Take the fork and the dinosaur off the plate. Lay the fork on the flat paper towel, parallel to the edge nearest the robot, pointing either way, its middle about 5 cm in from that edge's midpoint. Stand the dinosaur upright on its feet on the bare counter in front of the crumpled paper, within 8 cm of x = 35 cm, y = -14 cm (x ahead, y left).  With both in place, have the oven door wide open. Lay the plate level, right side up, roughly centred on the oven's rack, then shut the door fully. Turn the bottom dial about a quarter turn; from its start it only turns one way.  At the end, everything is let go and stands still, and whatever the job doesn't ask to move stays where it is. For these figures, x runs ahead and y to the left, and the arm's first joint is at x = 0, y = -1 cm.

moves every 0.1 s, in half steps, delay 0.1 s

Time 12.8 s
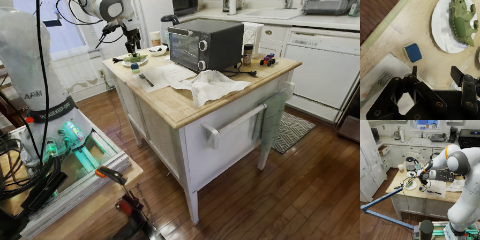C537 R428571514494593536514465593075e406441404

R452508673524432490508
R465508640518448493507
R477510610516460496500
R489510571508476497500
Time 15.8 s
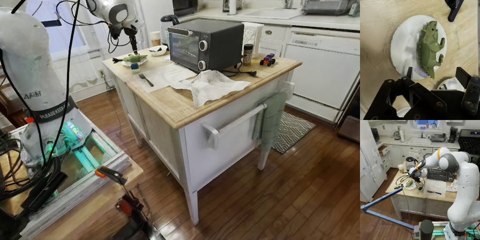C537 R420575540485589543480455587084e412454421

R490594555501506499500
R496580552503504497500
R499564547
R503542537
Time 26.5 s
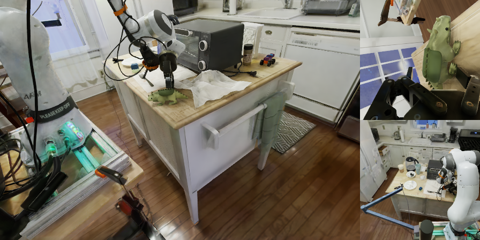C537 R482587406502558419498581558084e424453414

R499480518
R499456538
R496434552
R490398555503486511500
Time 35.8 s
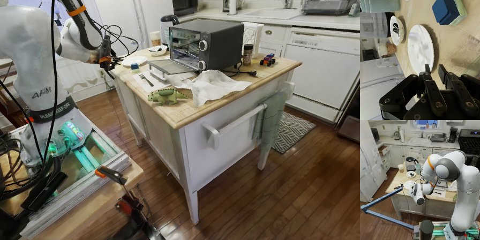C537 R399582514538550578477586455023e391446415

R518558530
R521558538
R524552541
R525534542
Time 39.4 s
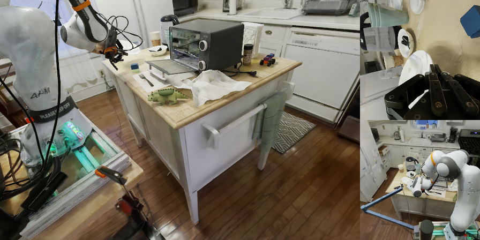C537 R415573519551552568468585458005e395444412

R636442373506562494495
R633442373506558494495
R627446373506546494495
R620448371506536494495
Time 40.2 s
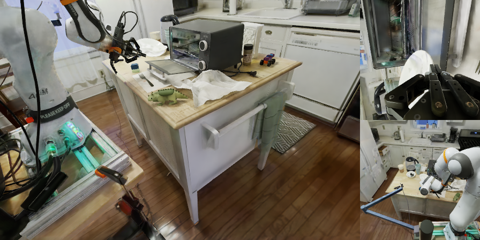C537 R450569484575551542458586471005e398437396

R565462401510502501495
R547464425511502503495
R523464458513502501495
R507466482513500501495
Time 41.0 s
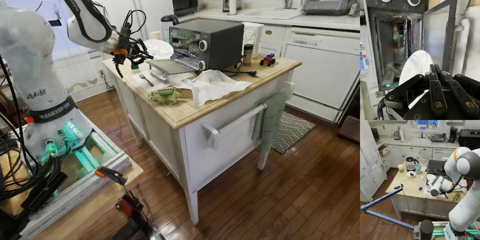C537 R459567470575551542458586471005e399434386

R501474499508502500495
R501480499506500500495
R497488500
R496496501
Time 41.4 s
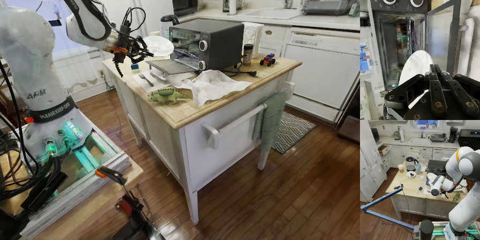C537 R460564470575549543458587475005e398433383

R496502501
R497506503
R500506503
R501506501
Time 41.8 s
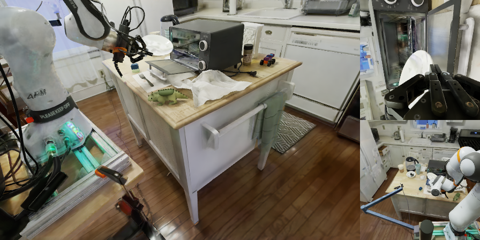C537 R459564470575549544458587475005e398433382

R503506503
R503506503
R503506503
R503504503
R503504503
R501502504
R501500504
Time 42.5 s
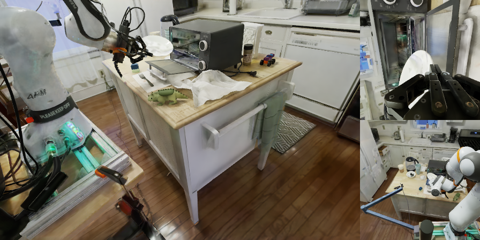C537 R459564470575550544457587475005e398433382

R501500504
hold
hold
hold
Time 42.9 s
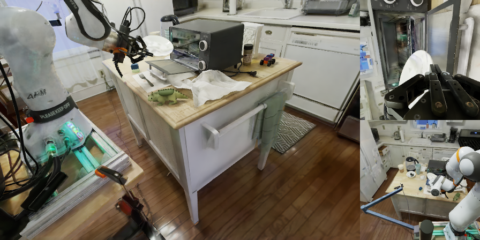C537 R459564470575549544458587475005e398433383

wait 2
R501498499
R503498497497502497495
R507498490492504494495
R511498486487508490495
R517496477479512484495
R521494473473514479495
R523494472469514475495
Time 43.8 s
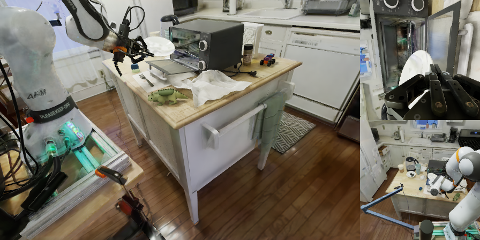C537 R462564468579549537460587471005e398433384

R521494470467514473495
R521496470465516473495
R520496469465516473495
R518496473467514476495
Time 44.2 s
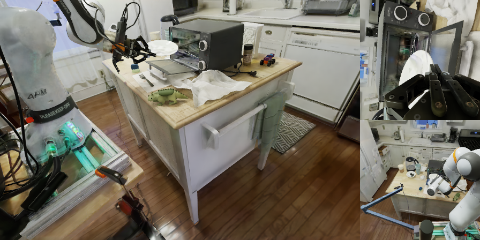C537 R465564464587544524467586461005e398434387

R516498476472512480495
R511498480476510484495
R508496483482508487495
R506494489486506492495
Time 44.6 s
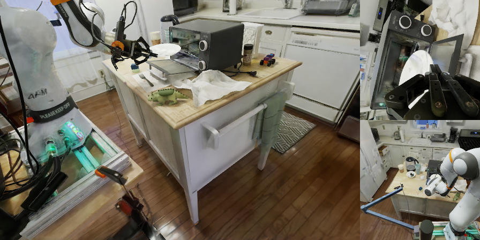C537 R467564461590540517472584454005e398435391

R501494490490504493495
R500492492492504494495
R500492492493504496495
R497492492493504496495
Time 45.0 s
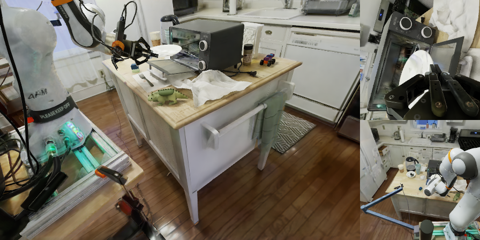C537 R468564461591539515472583452005e398435392

R497494494496502496495
R499496496
hold
hold
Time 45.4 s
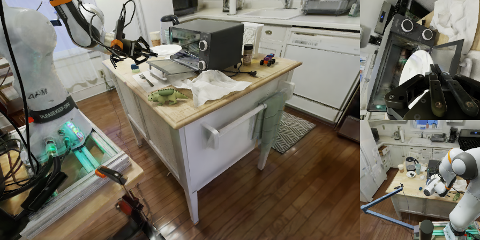C537 R467563461592537514473583451005e398436393

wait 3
R511502506
R523502514
R552506533
R579508551
R602512562
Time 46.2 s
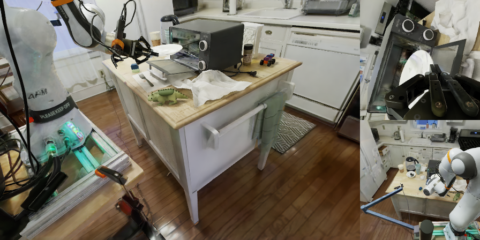C537 R471562463592536513474583451005e400437395

R612520569
R613526573
R612528575
R610528576497496503495
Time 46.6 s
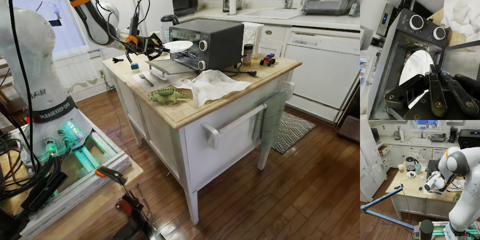C537 R485563472593536512474584452005e405440402

R610528576
R610530576
R612530575
R600530566
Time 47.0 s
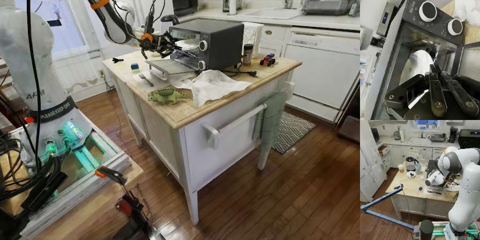C537 R499564481593535512474584451005e411445410

R588530557
R568530545500496503495
R554528537500494503495
R540526525499494504495
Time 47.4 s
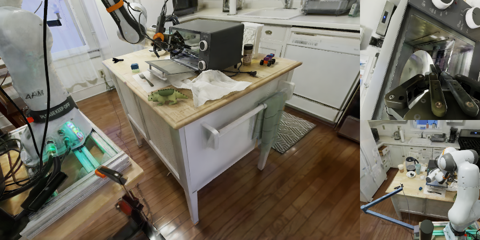C537 R508567488593535511474584452005e415450415

R533522518499494504495
R525516511499494504495
R521512507499494504495
R518510504500494503495
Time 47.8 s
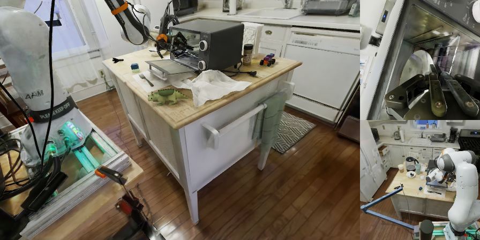C537 R510568490593535511474583451005e417453417

R517510503500494503495
R516510501500496503514
R516510501500496503513
R514508500501496504512
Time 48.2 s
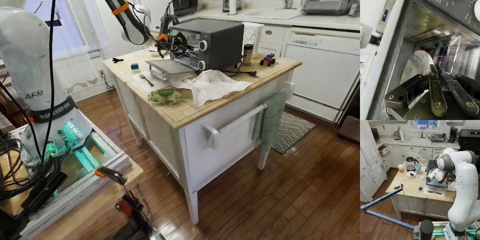C537 R511568490593535512475583451015e417453418

R510510499
R504510499
R497508500
R494506503
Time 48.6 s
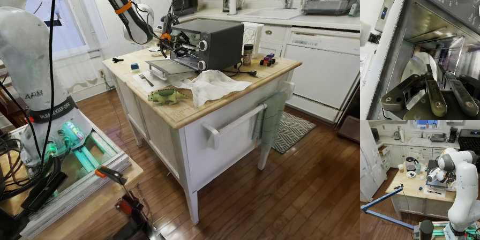C537 R513569490592537513474583450018e418453417

R494502503
R494502503
R494502503
R494502503
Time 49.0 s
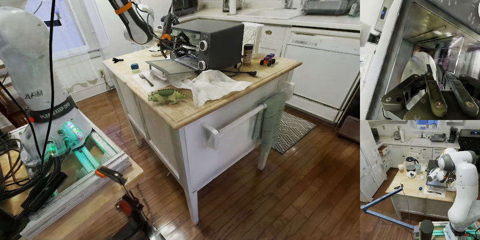C537 R513569490592537513474583451018e418453417

R489498497
R484494493
R476484482
R466474469
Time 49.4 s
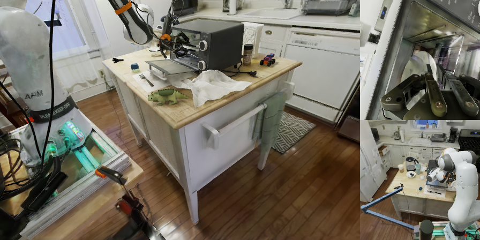C537 R513569490592537514474583451018e417453417

R441466458500500503500
R417460451501500507500
R390454446506498511500
R370452443507498516500
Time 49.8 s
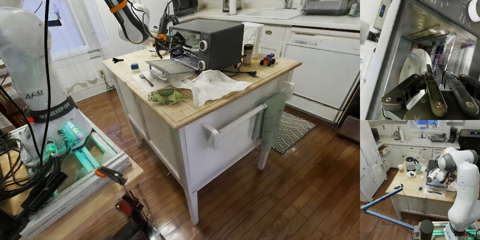C537 R504568488591539516473583451018e414449413

R359458443508498520500
R353462446507498521500
R351472456510498524500
R351482465510498524500
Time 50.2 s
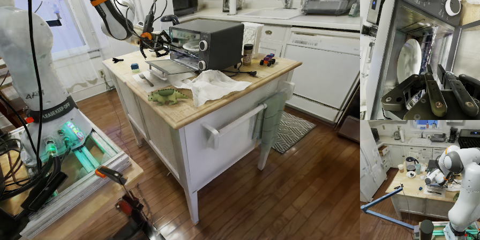C537 R484566485585548521465581454018e408442404

R353494477510498527491
R353504486510498530491
R354510496510500530490
R356514500511500531500
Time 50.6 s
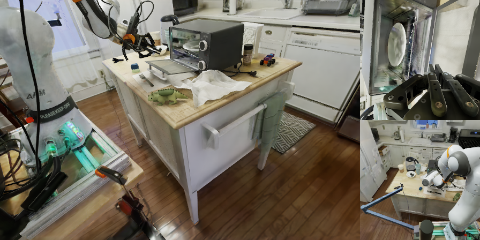C537 R461568486576560527454578457008e402438398

R363514501511498528493
R368514501511498528500
R400506496507500521500
R426500492506502514500
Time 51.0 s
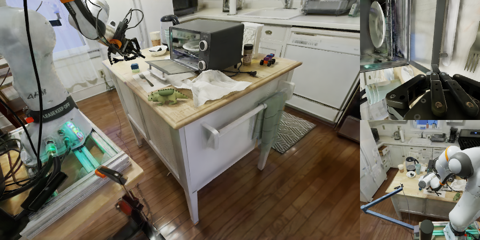C537 R440573489565569532444572459001e399437397

R460490489504502507500
R483486486
R496484484
R500484483
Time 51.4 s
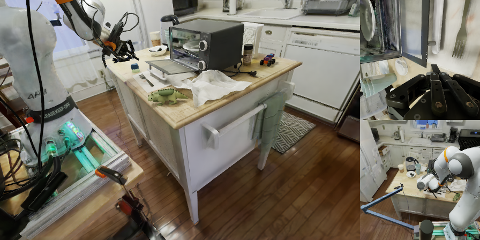C537 R435574490562571534441570460001e398437397

R500482483
R500482483
R501484484
R501488487
R501492493
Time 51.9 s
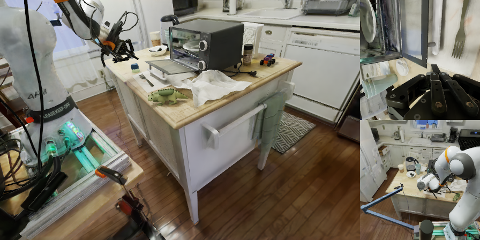C537 R435572488562571534441571462001e398436395

R501496496
hold
R503502503
R503502503
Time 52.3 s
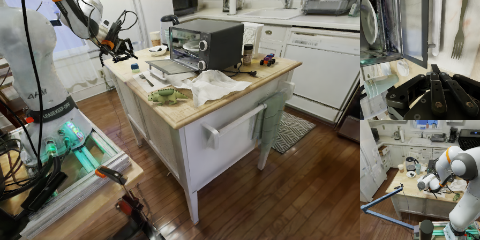C537 R435572487562571533440571462001e397436394

R503502503
R503502503
R503502503
R503502503
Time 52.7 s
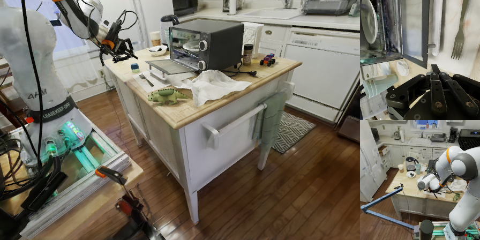C537 R435572487562571533441571461001e397436394

R501502504
R501504504
R501504504
R500504506
R503516508499502501499
R507530513497502500499
R514560523496506499499
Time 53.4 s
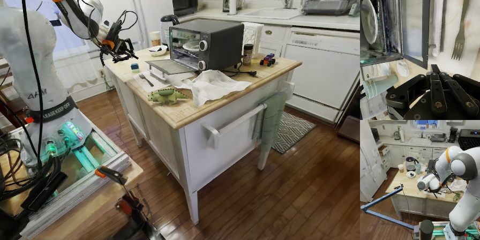C537 R436572488563571533441571461001e398437396

R520586531494506497499
R533592541496506499499
R542590551
R550562555
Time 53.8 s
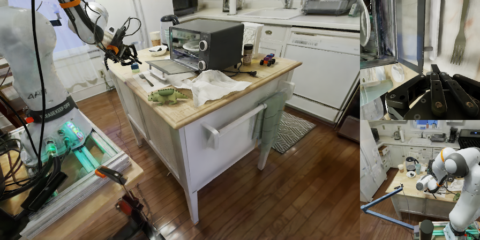C537 R439583491565571528441570459001e401441406

R558534552
R550494538506502500499
R535462527
R525438520
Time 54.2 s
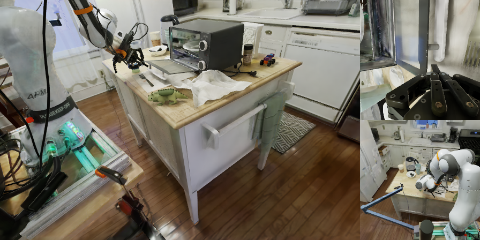C537 R445586496566570527441570460001e403445412

R527416518
R535396521
R542386523
R555380530
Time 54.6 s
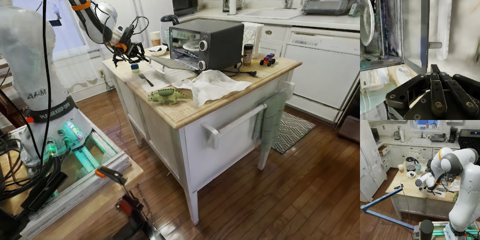C537 R448577499566570526441571461001e403443408

R562380534
R572386541
R579396545
R589410552
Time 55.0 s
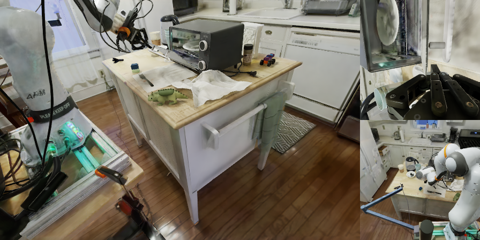C537 R457562505566570526441571461001e403440402

R595422558
R602440562
R605456568
R592478564
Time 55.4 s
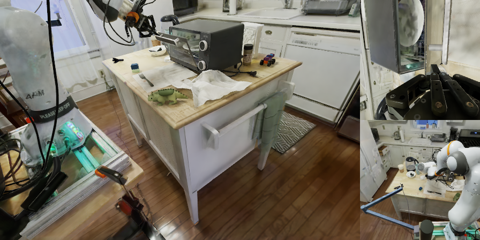C537 R470550512567570527441571461001e406440402

R579494557
R562504548
R552508541
R538508533
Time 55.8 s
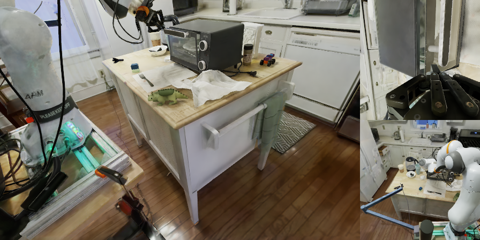C537 R479549518567570526441571461001e409443406

R531506525
R521504518
R516504513
R511502508
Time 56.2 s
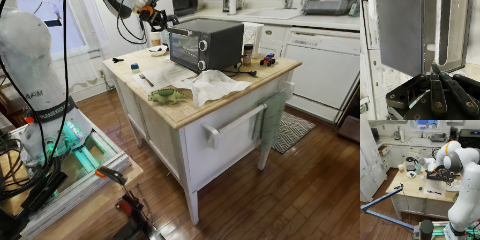C537 R482550520567570526441571461001e411444408

R510502507
R510502504
R510502504
R510502504
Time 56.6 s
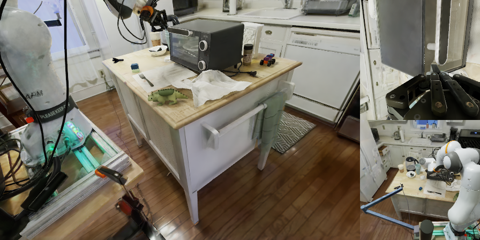C537 R481550521566570527441571461001e411445409

R511502503
R511502503
R511502503
R511502503
R511502503
R511502503
R494498492494492497499
R480494480489486492499
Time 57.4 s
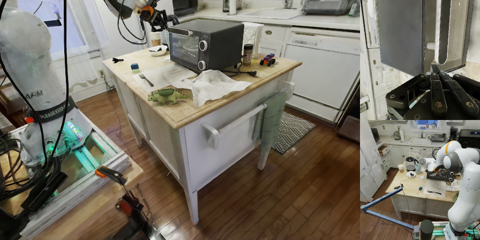C537 R481550521566570527441570460001e411444408

R448488456473470482499
R415482432460456472499
R422478402442442459514
R442476380429434449506
